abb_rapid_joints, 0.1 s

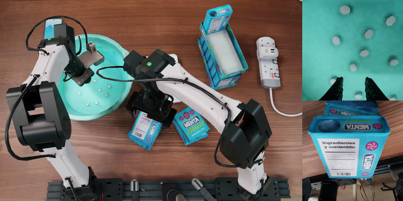R joints 48 118 104 -84 -23 70, 200 62 142, -38 17 -91, -41 -91 0, 88. L joints 7 116 83 -54 3 53, 385 290 51, 6 -7 -100, -71 -71 0, 22. Camera 25 43 903, 30 1 -95, -1 -100 -2
T_ROB_R: MoveAbsJ [48.0,117.9,104.3,-84.2,-22.7,70.0], vmax, fine, tool0;
T_ROB_R: g_MoveTo 87.5;
T_ROB_L: MoveAbsJ [6.7,116.1,82.8,-53.5,3.3,52.5], vmax, fine, tool0;
T_ROB_L: g_MoveTo 22.2;

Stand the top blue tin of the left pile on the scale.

T_ROB_R: MoveAbsJ [48.6,118.2,102.7,-82.4,-23.7,71.1], vmax, fine, tool0;
T_ROB_R: g_MoveTo 88.2;
